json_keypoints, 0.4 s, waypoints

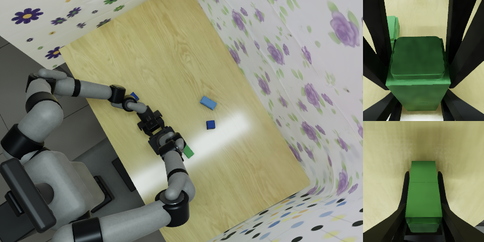R 314 5 68, -1 36 -93, -100 -1 1, 37. L 313 7 17, 0 -89 -46, -100 1 0, 41. Camera 321 -143 1512, 6 10 -99, 82 -57 0
{"right": {"points": [315.3, -39.0, 179.9, 342.5, 4.9, 67.9, 285.0, 4.6, 68.5]}, "left": {"points": [313.8, 113.7, 73.0, 282.8, 7.6, 17.3, 343.8, 7.2, 17.4]}}

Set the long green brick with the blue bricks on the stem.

{"right": {"points": [315.7, -39.1, 185.2, 351.1, 3.5, 72.2, 275.5, 3.3, 73.7]}, "left": {"points": [313.7, 117.5, 76.6, 261.8, 11.3, 21.5, 364.1, 10.6, 21.4]}}
